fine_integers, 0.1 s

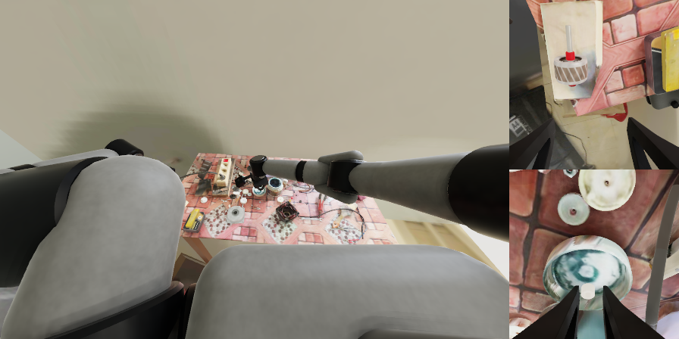R 529 31 27, 5 -13 -99, 96 27 1, 19. L 379 426 127, -1 -1 -100, -39 -92 1, 59. Base. Camera 64 60 633, 70 0 -72, 0 -100 0
52871,3098,2653,18275,24059,-1175,1861,37924,42626,12709,30721,-6251,-86,5879,0,0,0

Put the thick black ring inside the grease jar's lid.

52911,3543,4706,18541,23986,-1004,2534,37938,42635,12693,30708,-6240,-85,5957,0,0,-5
